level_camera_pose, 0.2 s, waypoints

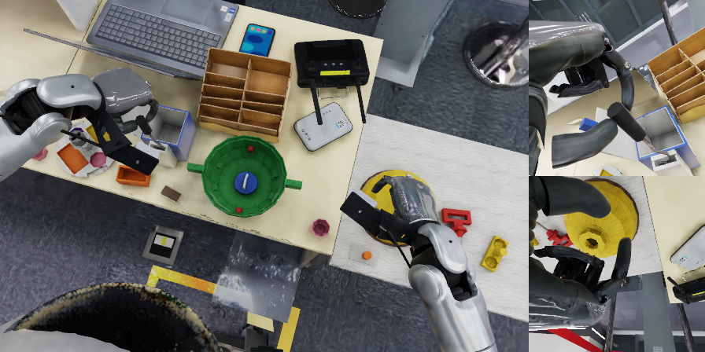R 222 823 194, -33 94 11, 8 -9 99, 30, tips 67 128 80, 21 158 113, 8 114 53, -11 115 52, -33 111 53. L -240 758 338, 1 100 -2, -87 -1 -50, 16, tips 43 -116 88, 16 -135 113, -6 -101 57, -21 -103 55, -45 -99 55. Camera 1002, 0 96 29, 100 0 0
R556706298467594511508491599030t500500500i500500500m500500500r500500500l500500500 L440690335501600498413499450016t500500500i500500500m500500500r500500500l500500500

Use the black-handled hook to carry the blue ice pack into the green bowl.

R556706298466593511508491599033t499501499 L440690334501600498414499450000
